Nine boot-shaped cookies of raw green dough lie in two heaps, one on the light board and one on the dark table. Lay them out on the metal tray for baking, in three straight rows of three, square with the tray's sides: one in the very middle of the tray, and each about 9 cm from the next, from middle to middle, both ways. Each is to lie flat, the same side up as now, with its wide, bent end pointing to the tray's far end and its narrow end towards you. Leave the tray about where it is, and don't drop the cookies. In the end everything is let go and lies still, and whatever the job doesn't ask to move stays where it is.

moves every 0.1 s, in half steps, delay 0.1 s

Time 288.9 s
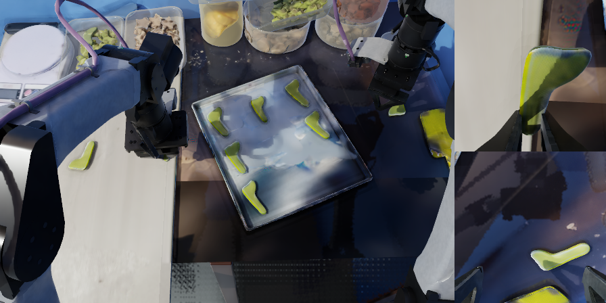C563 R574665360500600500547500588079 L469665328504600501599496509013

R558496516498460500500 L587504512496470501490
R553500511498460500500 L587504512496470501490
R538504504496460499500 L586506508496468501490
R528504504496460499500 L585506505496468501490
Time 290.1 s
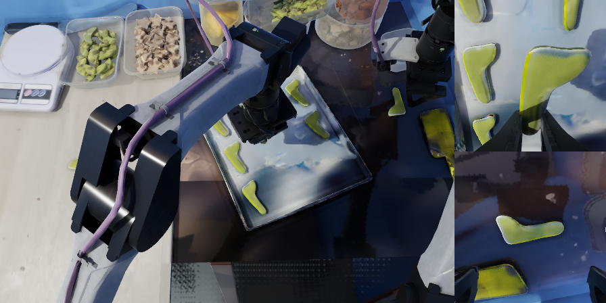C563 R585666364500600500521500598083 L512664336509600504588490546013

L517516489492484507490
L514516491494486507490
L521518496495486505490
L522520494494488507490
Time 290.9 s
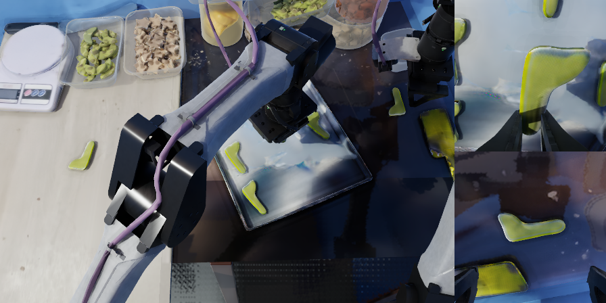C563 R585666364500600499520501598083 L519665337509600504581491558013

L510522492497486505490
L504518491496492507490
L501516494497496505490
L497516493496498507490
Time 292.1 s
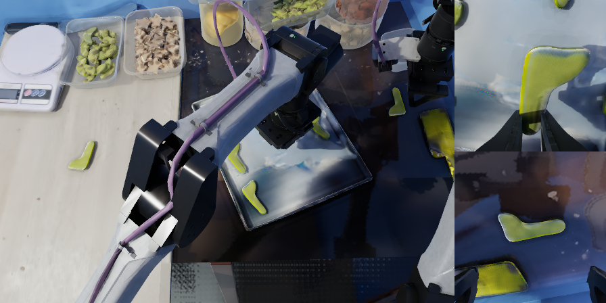C563 R585666364500600499520501598083 L519669335505600501577495563013

L503492505
L503490505
L503490505
L502490502
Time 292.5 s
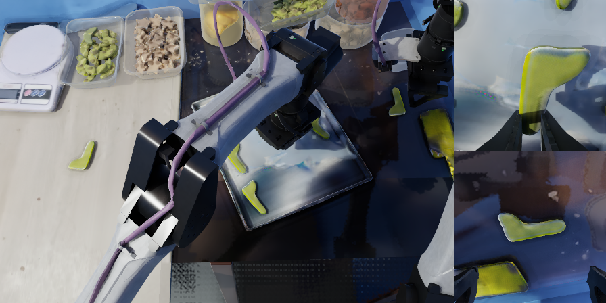C563 R585666364500600499520501598083 L520669336505600502577495563013

L502488502
L502488502
L502488502
L502490502
L502490502
L502490502
L500490500
L500492500
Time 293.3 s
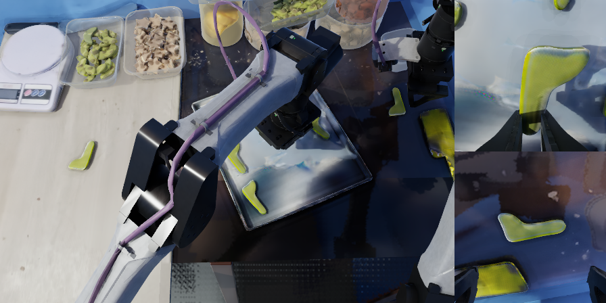C563 R585666364500600499520501598083 L520669336506600502577494563013

L500496500
hold
L498508498
L498508498
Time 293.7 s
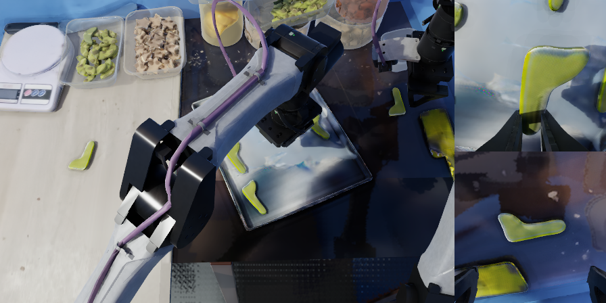C563 R585666364500600499520501598083 L520667336506600503577493563013

R493520503 L498524500498494502490
R489538504 L498536500498490502490
R487542503 L498540500498490502490
R488540508 L500538500498488500490
R485532511 L501532504500486498490
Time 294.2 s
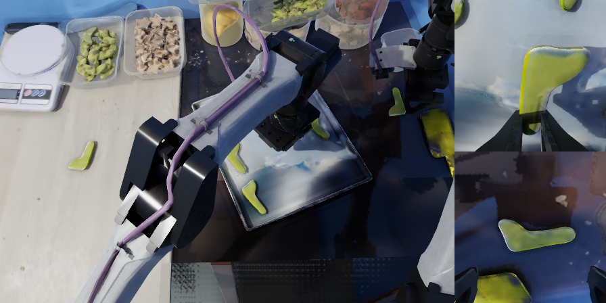C563 R585672363500600497521503598083 L519671336505600502575495566013

R485526513 L501528504500486498490
R485522511 L503520505500488498490
R488518510 L505516507502492498490
R490518508 L503520505
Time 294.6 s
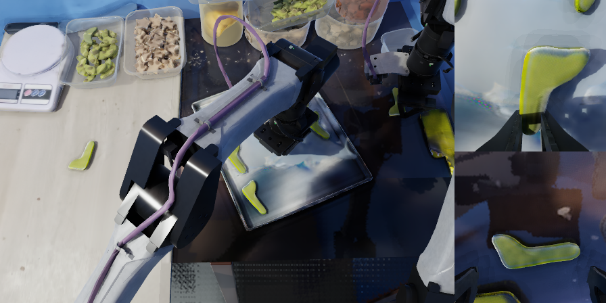C563 R583676364500600498521502598083 L520674336506600503571494570013

R492518507 L500526502
R492520507 L498530500
R492518507 L500526502
R493510505 L501518504
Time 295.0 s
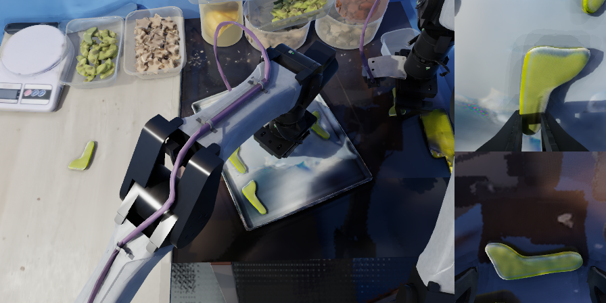C563 R583679364500600498521502598083 L520677336506600503570494571013

R493504505 L501514504
R493500505 L498514502
R491500504 L498512500
R491500502 L496512499
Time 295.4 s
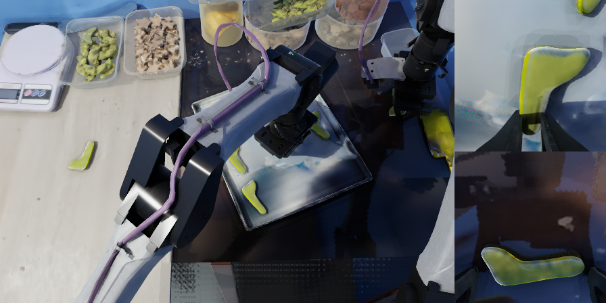C563 R583680364500600499521501598083 L520677336506600504570493571013

R493500503 L496512499
R496500501 L496512499
L498510500
L498510500
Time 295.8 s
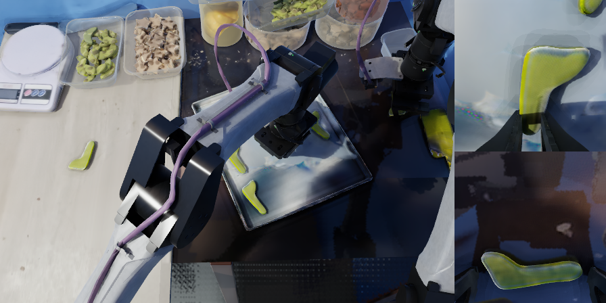C563 R582680364500600499521501598083 L520677336506600504570493571013

L498510500
L498508500
L498508498
L498508498
L498508498
L498508498
L498508498
L498508498
L498508498
L498506498
L498504500
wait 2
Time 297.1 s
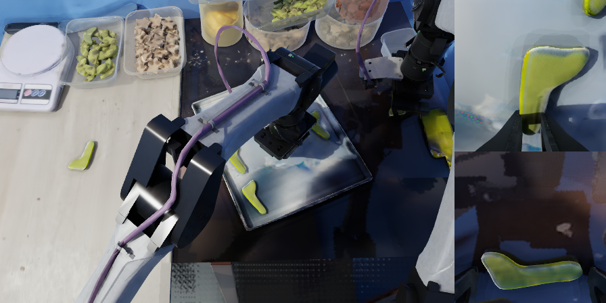C563 R582680364500600499521501598083 L520678336506600503570494571013

hold
R500500500500498500470 L500500500500500500517
R500500500500498500470 L500500500500500500517
R500500500500498500483 L500500500500500500513
R500500500500498500490
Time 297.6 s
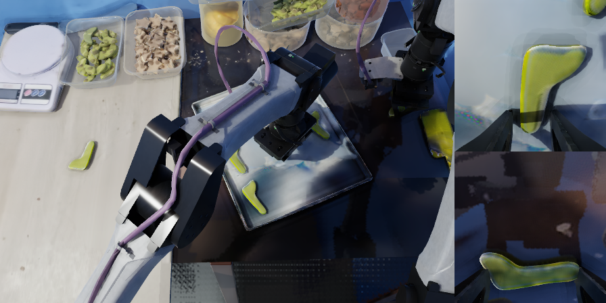C563 R582680364500600499521501598064 L520678336506600503570494571029

R500500500500500500490
R500500500500500500490
R500476500 L500476500
R500452500 L500452500
R497430495500516500490 L488430500500506500500
R493410496502532500490 L476416499500512500500
R486418491504544499490 L455414491498518502500
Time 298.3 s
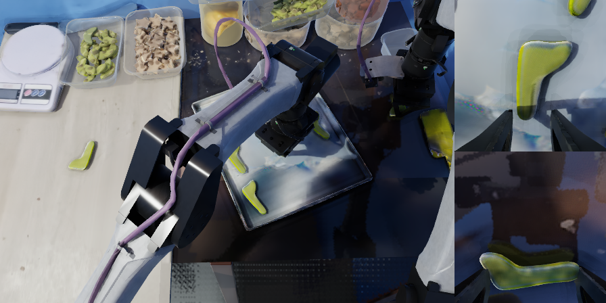C563 R582676363500600496528504596064 L519674336504600502572496570029

R480428488506550499490 L442394494500522500500
R484444490506540499490 L451396500503518496500
R481460482504544499490 L447410501505520495500
R480472477504550499490 L442436496505524497500
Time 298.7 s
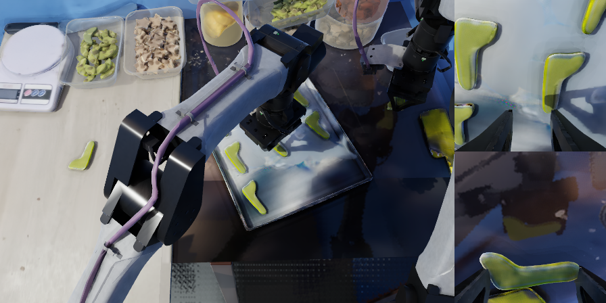C563 R580671361500600496543503590064 L511666336504600501576497565029

R475472474504556499490 L432456492502526498500
R475466485509558498490 L434456505508526493500
R475462491513560497490 L436452513510528492500
R478464489513562497490 L438450516512528490500
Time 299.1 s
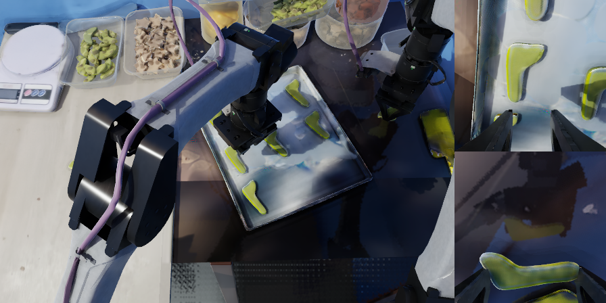C563 R575671354500600493567505574064 L497666333500600495582503557029

R478468489513562499490 L441450516512530490500
R477468491513562499490 L440454512512530490500
R475470491513562499490 L438456512512530492500
R473470490513562499490 L439458510510528492500
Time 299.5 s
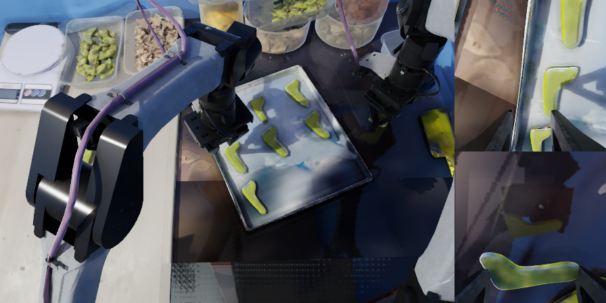C563 R571671349500600493583504556064 L486666332500600495587502549029

R473470492513562499490 L438456512512528492500
R475470493513562499490 L436458511512528492500
R475472493513562499490 L437458509510528492500
R475472491513562499490 L436458511512528492500
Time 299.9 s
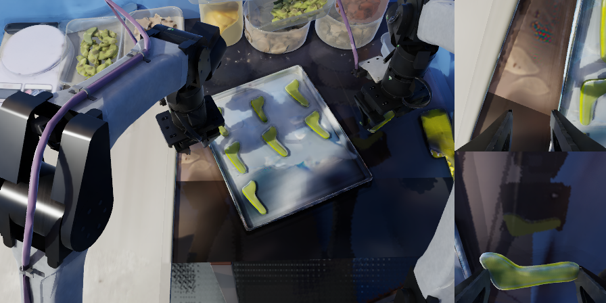C563 R567671345500600494595502532064 L475665332500600494591502540029

R473472490513562499490 L437460509512528492500
R473472490513564499490 L437462507509528494500
R475472493513564499490 L437462509511528494500
R475474491513564499490 L437462509511526494500
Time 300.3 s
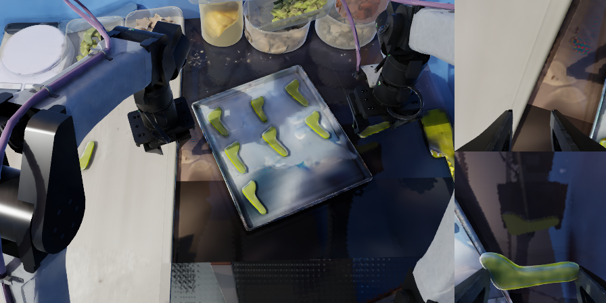C563 R562670340500600494600500501064 L461665331501600494595501531029

R475474491513564499490 L435462507511526494500
R475476491513562499490 L435462509511526494500
R475476493512562500490 L435462509511526494500
R475476493512564500490 L433464507511526496500
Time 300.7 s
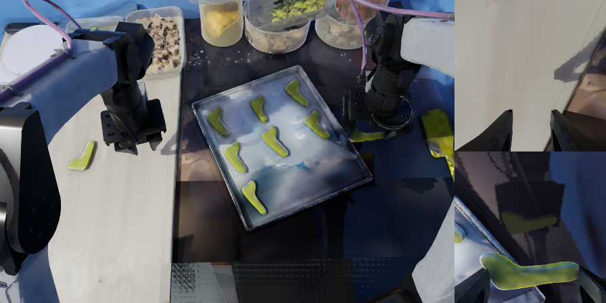C563 R557670335500600494596498474064 L450664331501600493597501523029

R473476490512564500490 L433464507511526496500
R471476490512564500490 L433464507511528496500
R471476490512562500490 L433464509511526496500
R473478490512564500490 L433464507511526496500
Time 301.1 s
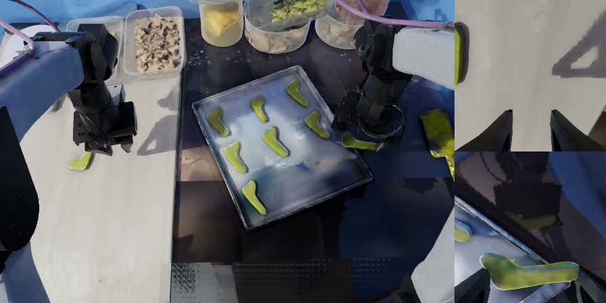C563 R553670332500600495587497451064 L439664330501600493599500515029

R475478491510560500490 L438464505511526498505
R479478494510556500490 L444466505511524498505
R482478498510548500490 L456466505511522498500
R486482499510544500490 L464468507511520498500
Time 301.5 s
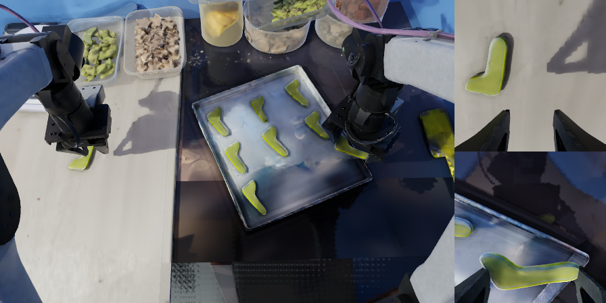C563 R549669328500600495573496431064 L429664330502600492600499508033

R487484501510540500490 L470470506511520498500
R489486504510534500490 L476470507510518500500
R491486506510530500490 L480472508510516500500
R492484507512526500490 L484472509510514500500
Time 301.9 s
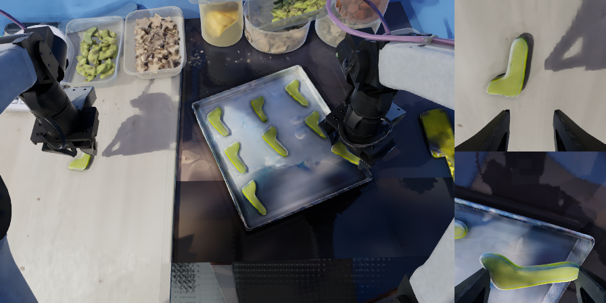C563 R547670327500600495561496421064 L425664329502600492600498501033

R494486507512530500490 L483476511508516500500
R494486507512534500490 L481478510508516500500
R494488509510538500490 L483480511508518500500
R496486511510528500490 L487480512508514500500
